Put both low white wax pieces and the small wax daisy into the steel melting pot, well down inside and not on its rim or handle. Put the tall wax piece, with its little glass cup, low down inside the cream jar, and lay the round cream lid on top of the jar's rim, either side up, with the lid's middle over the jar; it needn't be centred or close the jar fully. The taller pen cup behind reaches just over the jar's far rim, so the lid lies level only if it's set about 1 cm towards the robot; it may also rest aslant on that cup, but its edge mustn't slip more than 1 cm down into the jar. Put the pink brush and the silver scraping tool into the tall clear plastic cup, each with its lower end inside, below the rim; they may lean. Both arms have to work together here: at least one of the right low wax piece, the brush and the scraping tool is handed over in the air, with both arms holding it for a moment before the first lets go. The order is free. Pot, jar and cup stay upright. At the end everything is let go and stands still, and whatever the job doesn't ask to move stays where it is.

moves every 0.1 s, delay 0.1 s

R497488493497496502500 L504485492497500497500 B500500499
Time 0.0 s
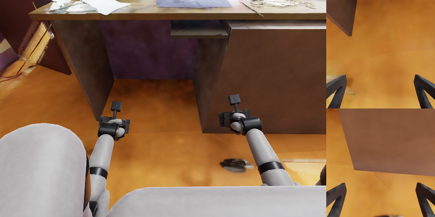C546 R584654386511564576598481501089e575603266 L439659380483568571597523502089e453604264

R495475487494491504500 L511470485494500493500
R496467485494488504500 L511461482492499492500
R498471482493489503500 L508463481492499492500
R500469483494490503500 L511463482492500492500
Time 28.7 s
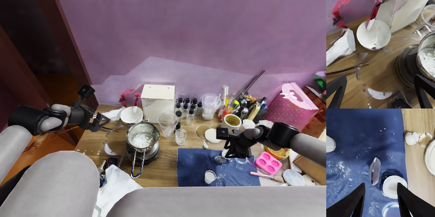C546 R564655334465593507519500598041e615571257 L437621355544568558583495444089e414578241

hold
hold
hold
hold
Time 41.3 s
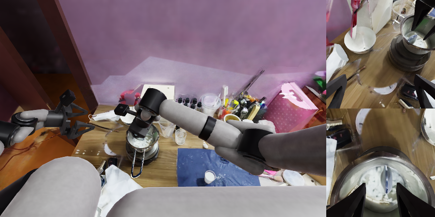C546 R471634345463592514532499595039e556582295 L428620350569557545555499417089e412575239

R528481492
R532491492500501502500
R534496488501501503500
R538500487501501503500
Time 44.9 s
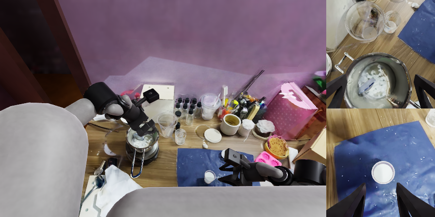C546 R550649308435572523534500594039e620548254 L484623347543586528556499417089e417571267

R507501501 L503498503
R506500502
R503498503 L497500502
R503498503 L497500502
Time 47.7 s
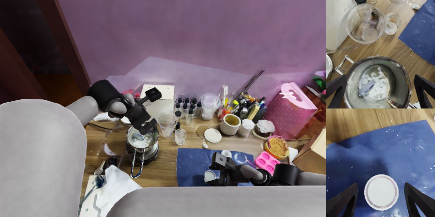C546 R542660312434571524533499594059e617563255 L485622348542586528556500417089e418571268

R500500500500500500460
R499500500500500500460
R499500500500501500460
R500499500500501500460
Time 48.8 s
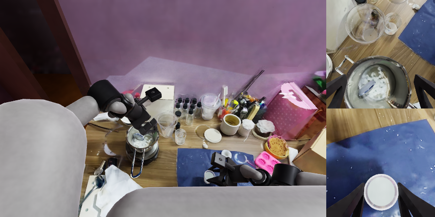C546 R542660312435572524533499594041e617562255 L485622348541586528556500417079e418571268

R502473503501501500490 L500499500500500500486
R503464505
R510470518501504500490 L514506497
R516481526501506500490 L527512495e512511508
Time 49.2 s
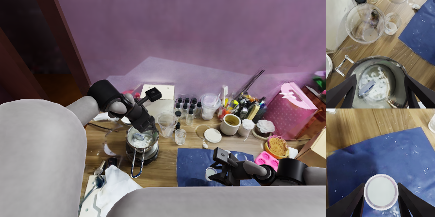C546 R543650314435572524535500594041e619556256 L486623348540587529557501418063e419572269

R517488527501507500490 L537513493500501498500e516515509
R519489530501507499490 L535512495
R518489531501507499490 L534510497502500498500
R517489532501507500490 L535513494
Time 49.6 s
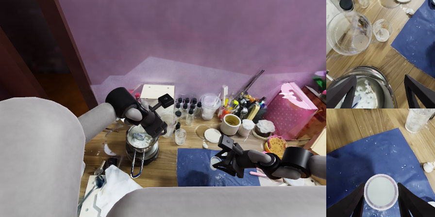C546 R550648324439573531545500589041e619554257 L499628346542586530556501417063e426578272

R515489531501507501490 L535514494
R514489531501507501490 L536515494500500499500
R514489530501506501490 L536512494e521514506
R513489531501506501490 L535513493501501498500e520512505
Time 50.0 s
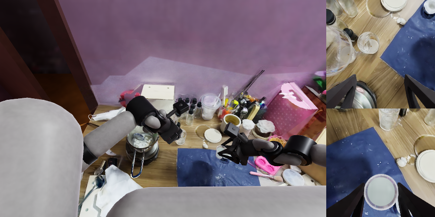C546 R557645335442573537553500584041e619553259 L512635344542586530557501418063e434585274

R514489532501507500490 L535513494
R513488531501507500490 L536511496501501497500
R513487531502507501490 L537511495501500497500
R514488532502507501490 L538512494
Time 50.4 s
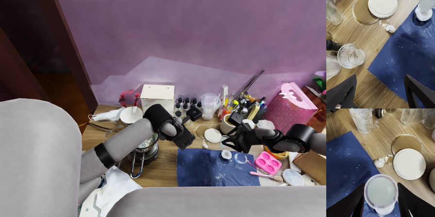C546 R563643346446573542562500579041e618555261 L524640341543585530556501417063e443590275

R514489530501506501490 L538512493501501497500
R513488531501506501490 L538511494501501497500
R513488533501507501490 L537512495
R513489532501507501490 L538511494501500498500
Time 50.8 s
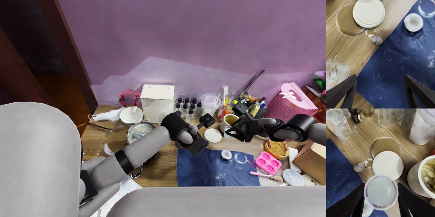C546 R570641357451574547569500572041e617557264 L537647339544585530556501417063e453595276

R512490531502507501490 L539510494502501497500
R512491531502507501490 L537511494502501497500
R511492530501506501490 L534510495
R506492521501504501490 L524505497
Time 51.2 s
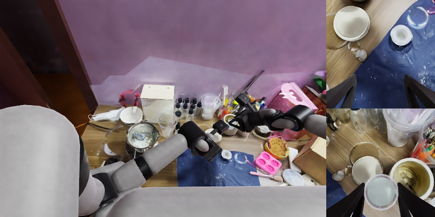C546 R576640367456574552576500565041e614560268 L549652336545584531556501417063e462598276

R504491518502503501490 L521502498
R505494517502503501490 L519504498e516505494
R507494518502503501490 L520505496e516506493
R504493515501502501490 L518503494499501497500
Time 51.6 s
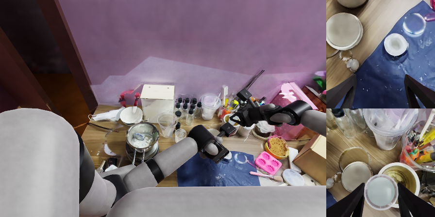C546 R578640373458573554579501561041e612563270 L555655336545583533556502417063e468600275

R502493513 L514502496
R502493512502501500490 L513501497
R503493511 L513502497
R503494510502501500490 L513501497
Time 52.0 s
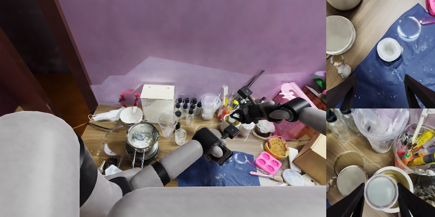C546 R579640376458573555580501559041e611564272 L559656336545583532556501417063e472601274

R504493510501502499490 L512501497
R502493510 L511500497
R501492508 L508499498
R501493506 L506498499e503502495
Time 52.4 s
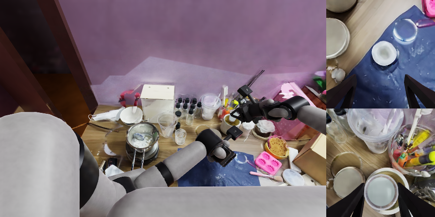C546 R580639377460573555582501558041e610564273 L561657335546583531556501417063e474601274

R501494504 L505498499e502502495
R501494504 L505498497
R501494504 L504496500
R501494504 L504496501
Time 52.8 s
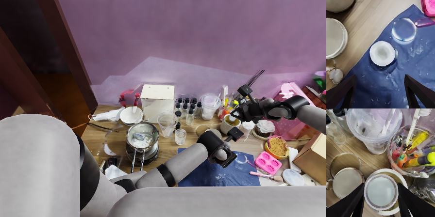C546 R580639378460573555582501558041e610564273 L562658334546583532556501417063e475601273

R500495504 L503497501
R500496503 L502498501
R500498501
hold
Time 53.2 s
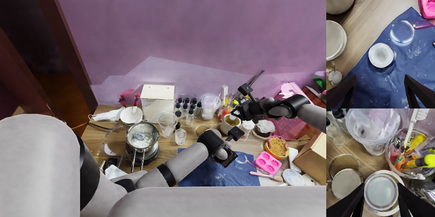C546 R581638378460573556582500558041e610564273 L562657334547583531555500417063e475601273

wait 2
R500502501 L502501501
R501505502 L503503502
R500506502 L503504502501500499500
R498505501 L502506502
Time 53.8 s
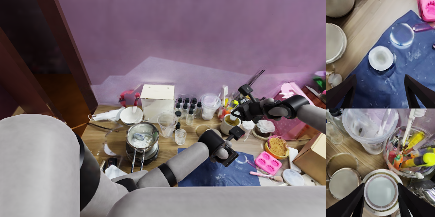C546 R582640379461573556582500558041e610565274 L564657335548582532555501417063e476601274

R498506501501500501490 L503507501
R499506501 L502507500
R498507500 L504505501
R497508499 L504506502
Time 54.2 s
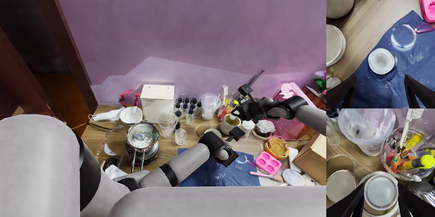C546 R582641380461572557582499557041e609566274 L565659336548582533555501417063e477601274

R497508499 L503506501
R498508499 L503505501
R498508499 L503506501
R498508499 L503505501
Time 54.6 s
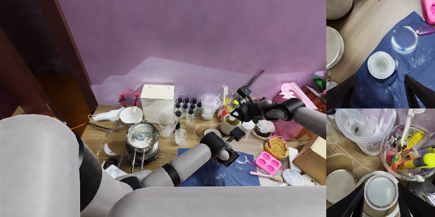C546 R582643381461572557582499557041e608568275 L566661337548582533555501417063e479601274

R497509498 L503505501
R497509498 L503505502
R497507498 L502506501
R498507498 L503506501
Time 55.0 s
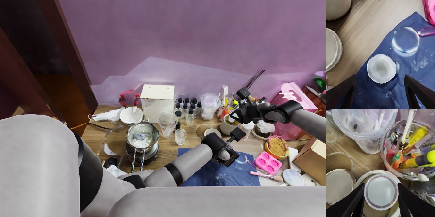C546 R582646380461572557582499557041e607569275 L567663338548582532555501417063e480600275

R498508499 L504506501
R498508499 L503505501
R497509498 L503505501
R497508498 L503506501
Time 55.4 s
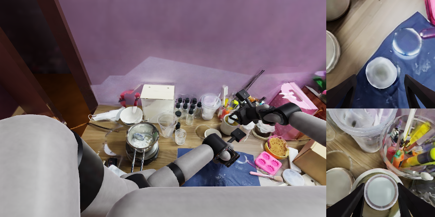C546 R582648381461572557582499557041e606571276 L569665339548582533555501417063e482600276

R498508498 L502506500
R497508499 L503506500
R498508499 L503506501
R497507499 L503506501
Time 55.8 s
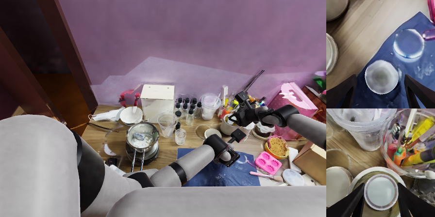C546 R582651381461572557582499557041e605572276 L570667339547582533555501417063e484599276

R497508498 L503505501
R497509498 L503506501
R497508498 L503505501
R497505498 L501503500
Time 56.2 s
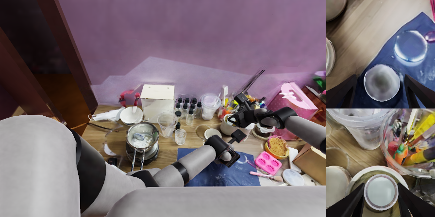C546 R582653380461572557582499557041e604573276 L571669340547582533555501417063e486599277

R498502499
R498501499
R498501499
R498501499
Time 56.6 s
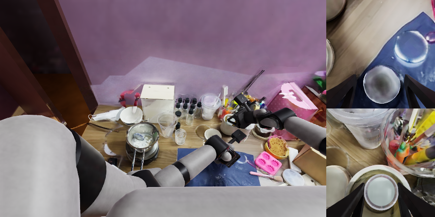C546 R582654380461572557582499557041e603574276 L571669340548582533555501417063e486599277

hold
hold
R500500499500500501514 L500500499500500500460
R500500499500500501507 L500500499500500500460
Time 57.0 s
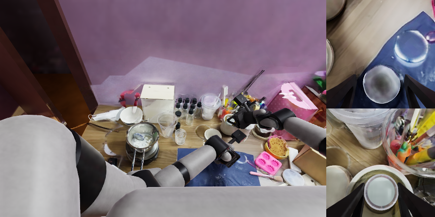C546 R581654380460572557582500558041e603574276 L571669340548582532555501417051e486599277

R501500500500500500506 L500500499500500500460
L500500500500500500460
L500500500500500500460
L500500499500500500460
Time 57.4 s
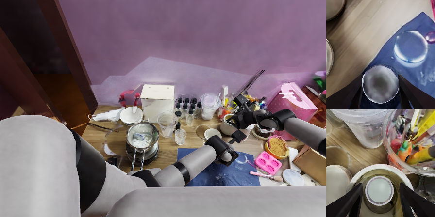C546 R581654380460572557582500558047e604573276 L571669340548582533555501417045e486599277

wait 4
R503487492498498498500 L500494500
R507474484497497496500 L500488500
R511472481496497495500 L500484501
R517486479495496491500 L493477500
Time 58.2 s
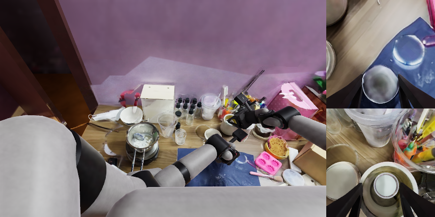C546 R582647376460574554579499561047e608569274 L572666340549581533556500417045e485599277

R514501473493494489500 L485471500500501502490
R508507474493494490500 L484471504
R509507476493494490500 L476478505501500502490
R509508475493494490500 L468484502499501503490
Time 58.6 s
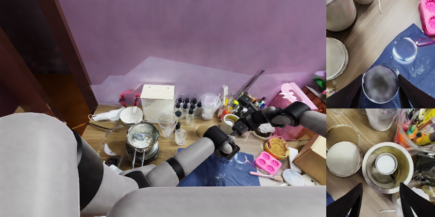C546 R586649367466583544574494567047e612562271 L567655340549581532555499416045e479599277

R509506476493494490500 L461487503499501504490
R507502485496496493500 L475491503
R506503484495496493500 L475489504
R507505479494494492500 L471486502499501501490
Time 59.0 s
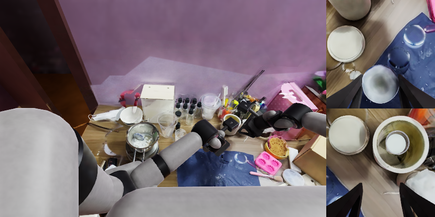C546 R588651361473589537568491572047e613559270 L557651341547582531554501416045e469599277

R508507474493493490500 L461485505499501503490
R507504483495496493500 L473491505
R507502484495496493500 L476490502
R507503481494495492500 L471486501498501501490
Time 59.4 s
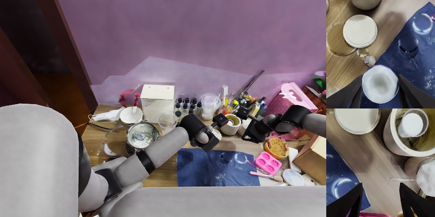C546 R591653354479594529562490578047e614556270 L546646342546583530553501415045e460597278

R508506475493494490500 L462484503498501503490
R506504483496496494500 L473490505
R507503484496496494500 L476489503
R509504480494495491500 L471486501499501501490
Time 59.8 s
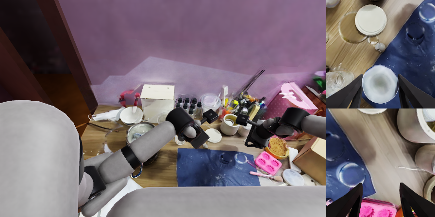C546 R593655348487597522555489583047e614555270 L536642343545585529552501415045e452593278

R509506474492494490500 L461485503
R505503483495496494500 L473490504499501503490
R507501485496496493500 L476489502
R509503480495495491500 L472485502
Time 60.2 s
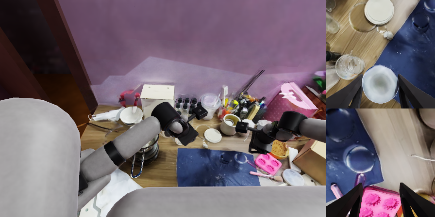C546 R595657341496599514548489587047e614553269 L526638343544586527551500414045e443589277

R508506474493494490500 L462482505499501502490
R506503483495496494500 L473490504500500503490e480481503
R506501485496496494500 L476490502500501502490
R508502482495495491500 L470488503500501502490
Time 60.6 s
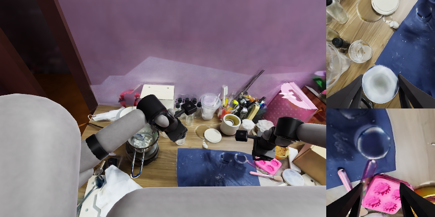C546 R597659334505600508540491591047e614552269 L515634344543587525551500414045e435583277

R509506474493494490500 L461486504499501503490
R505504483496496494500 L475488505
R503502485496496494500 L477491503
R506502482495495492500 L473491502500502500490
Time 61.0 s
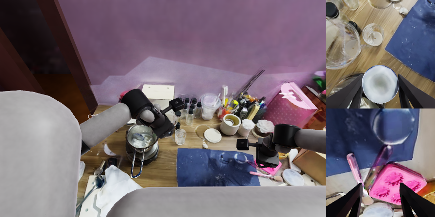C546 R601661327516599502533493594047e614552269 L504630345541588524550500413045e427576276

R505505477494495491500 L463492503499501502490
R502503485496496494500 L473495502
R500502490497497496500 L482493503501501501490
R502502492497497496500 L484494502
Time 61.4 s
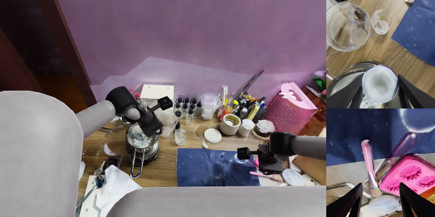C546 R603663320525597497527496596047e613552270 L492630346539589523550500413045e421570273

R503504489497497496500 L482495502500501501490e490480498
R502504489497498496500 L485495501e492482499
R504502492498499496500 L488496502
R503501493498499497500 L489498501
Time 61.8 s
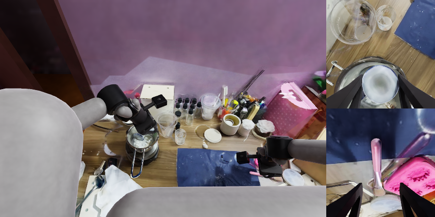C546 R603665317529596495523498597047e612553270 L487629347539589523549501413045e418565272

R503501494 L492498501499501501490
R504501494499499497500 L491497502
R503501494499499497500 L491497502
R502502493498499498500 L491497501
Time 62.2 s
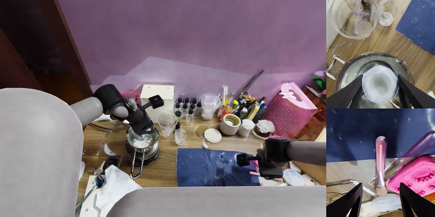C546 R603666316531595494521499598047e612553270 L484629346539590521548500412045e417564272

R502500496 L494497501
R502500497 L496497502
R501499498 L499497501
R501499497 L499497501
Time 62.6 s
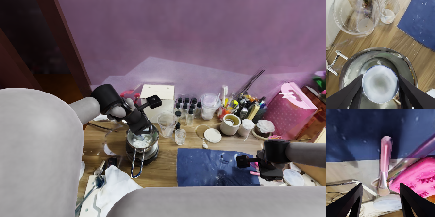C546 R604666315532595493521500598047e612554271 L483629347538590521548500412045e417563271

R501499497 L499497501
R502499497 L499497501
R501499498 L499498501
R501499499 L500497501
L500498501
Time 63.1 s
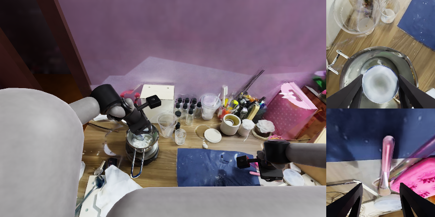C546 R604666315532594493521500598047e612554271 L483629347538590522548501412045e417562271

L500498501
hold
hold
R501500501500500499477 L501502499
R502501503500501499477 L502505498
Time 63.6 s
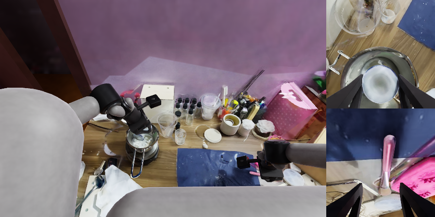C546 R604666314533594493521500598037e612554271 L482628347538590522548501412045e417562271

R501501504500501500487 L502506498
R501502504 L502506499
R500503503 L502509498
R500502504 L503509497
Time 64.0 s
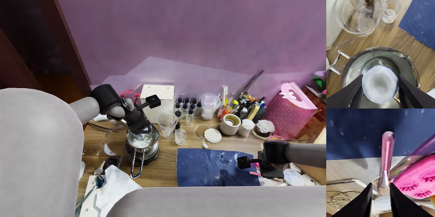C546 R606667315534594492522500598022e611554271 L482630347538590522548501412045e417563271

R497502504 L504509497
R497503503 L504509498
R498502503 L503508498
R498502504 L503508498
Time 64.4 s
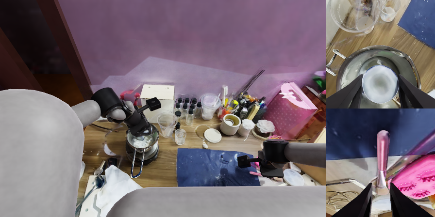C546 R606667316534594492522500597022e611555271 L483632346538590521548500412045e417564271

R498503503 L503509500
R498503503 L503509500
R497504502 L503509499
R497504502 L503508499
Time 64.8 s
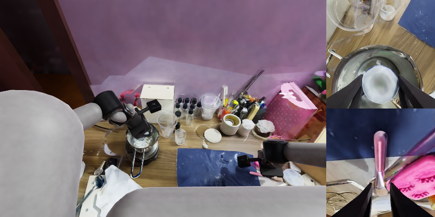C546 R606668316534594492522500597022e611555272 L483635346538590521548500412045e417565271

R497503502 L502508499
R497504502 L503508499
R498504502 L503509500
R497504502 L502508500
